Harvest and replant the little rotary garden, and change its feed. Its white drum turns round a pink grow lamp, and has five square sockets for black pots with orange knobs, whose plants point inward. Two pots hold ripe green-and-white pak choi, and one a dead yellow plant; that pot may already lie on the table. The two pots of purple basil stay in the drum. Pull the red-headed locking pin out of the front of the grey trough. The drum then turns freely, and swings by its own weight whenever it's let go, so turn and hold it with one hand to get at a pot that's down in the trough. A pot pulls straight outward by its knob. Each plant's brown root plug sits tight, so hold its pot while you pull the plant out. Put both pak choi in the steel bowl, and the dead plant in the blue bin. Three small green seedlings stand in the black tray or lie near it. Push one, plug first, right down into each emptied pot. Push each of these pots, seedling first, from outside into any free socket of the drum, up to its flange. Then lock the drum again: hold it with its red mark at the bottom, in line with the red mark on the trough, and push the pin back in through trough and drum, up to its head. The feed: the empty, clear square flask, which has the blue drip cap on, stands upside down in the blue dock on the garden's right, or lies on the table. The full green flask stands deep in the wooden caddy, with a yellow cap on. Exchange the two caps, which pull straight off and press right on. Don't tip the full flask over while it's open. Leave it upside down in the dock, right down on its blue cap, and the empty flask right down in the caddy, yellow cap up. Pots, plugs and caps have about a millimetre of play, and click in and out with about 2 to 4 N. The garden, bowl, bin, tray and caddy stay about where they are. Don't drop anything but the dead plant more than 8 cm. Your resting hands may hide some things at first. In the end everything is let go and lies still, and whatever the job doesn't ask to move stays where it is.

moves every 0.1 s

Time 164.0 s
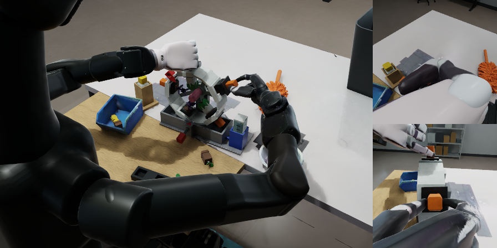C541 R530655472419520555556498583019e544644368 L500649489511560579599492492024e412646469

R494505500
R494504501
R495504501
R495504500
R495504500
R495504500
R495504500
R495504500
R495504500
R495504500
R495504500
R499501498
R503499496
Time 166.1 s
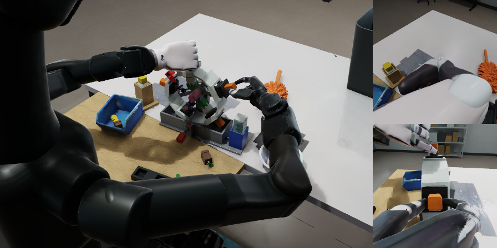C541 R529657471418521553554499584019e545643367 L500649489511560579599492492024e412646469

R499503503
R497502502
hold
hold
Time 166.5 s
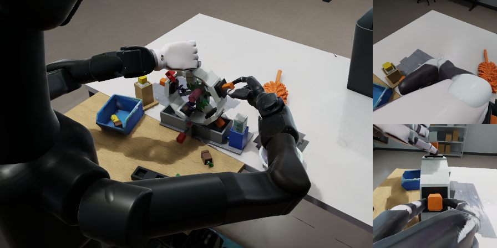C541 R528657472418522553554498584019e544643368 L500649489511560579599492492024e412646469

R502499499
R502499499
R502499500
R502499500
R502499500
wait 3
R498502502
R494504504499499501490
R492506505
R490506505
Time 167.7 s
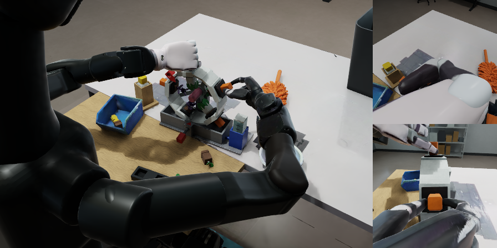C541 R526658473418521553554499584019e544644369 L500649489511560579599492492023e412646469

R493504504
R496502502
R498502501
R498501501
R498501501
R498501501
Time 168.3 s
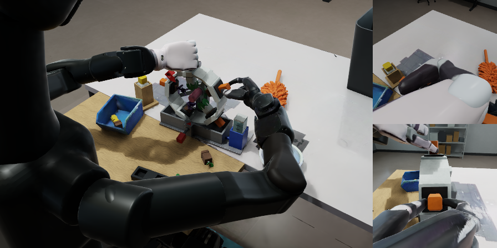C541 R525659474418521553554500584019e543644370 L500649489511560579599492492023e412646469

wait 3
R498502501
R497503501500499499490
R497503501
R497503501
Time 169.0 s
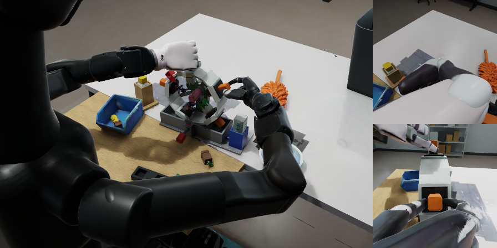C541 R525659474418521553554499584019e543644370 L500649489511560579599492492023e412646469

R497503501
R497503501
R497503501
R497503501
R497502501
R497502501
R497502501
R497502501
R497502501
R497502501
R497502501
R498501500 L500500500500500500525
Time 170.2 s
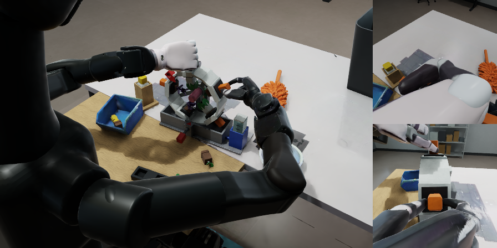C541 R525659474418521553554499584019e543644370 L500649489511560579599492492024e412645469

R499500500 L500500500500500500525
L500500500500500500516
L500501502500500500505e498494503
L500501502500502499500e493493505
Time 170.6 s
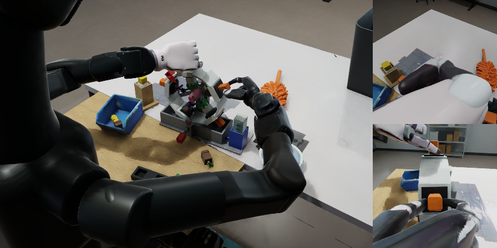C541 R525659474418521553554499584019e543644370 L500648488512561579599491491039e412645469

L500500501501505499500
L497499503500507498500
L498501501499509497500
L497502502499509496500
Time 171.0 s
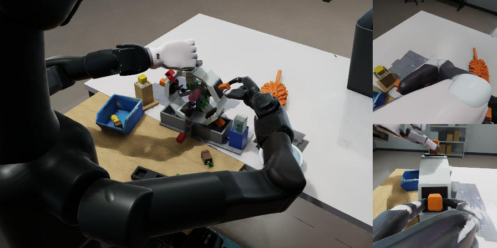C541 R525659474418521552553499585019e543644371 L501647488524559577597487479040e407644471

L498504502499509497500
L498504502499509497500e480493507
L498503501499510497500e480491507
Re502494500 L498504502500510497500
